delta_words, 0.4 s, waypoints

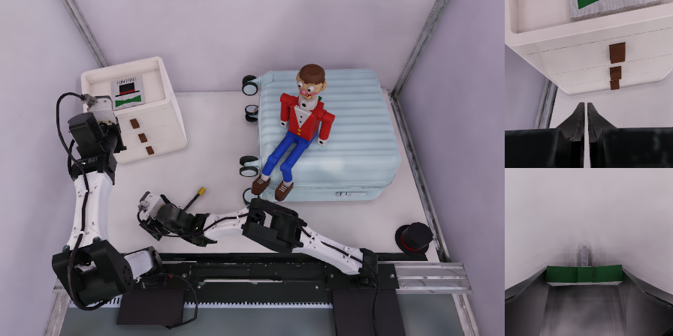R -366 950 388, -84 34 42, 45 0 89, 65. L -438 711 556, -22 41 88, 97 14 18, 0. Camera 971, -3 85 52, 100 4 0

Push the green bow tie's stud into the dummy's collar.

R left 1 up 2 tipleft 1 close 40
